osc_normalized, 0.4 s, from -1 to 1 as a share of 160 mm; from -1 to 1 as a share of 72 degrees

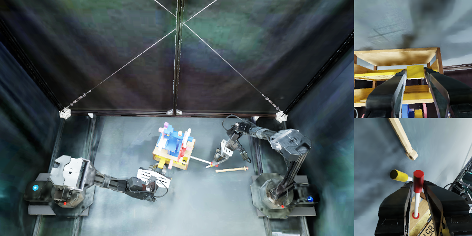R 148 -199 43, -58 45 -67, -67 20 71, 13. L 125 63 56, 67 -22 -71, 31 95 0, 24. Camera -214 21 1231, 45 -3 -89, 0 -100 3

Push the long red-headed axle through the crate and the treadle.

[0.019, 0.062, 0.002, 0.000, 0.000, 0.000, 1.00, 0.000, 0.000, 0.000, 0.000, 0.000, 0.000, 0.58]
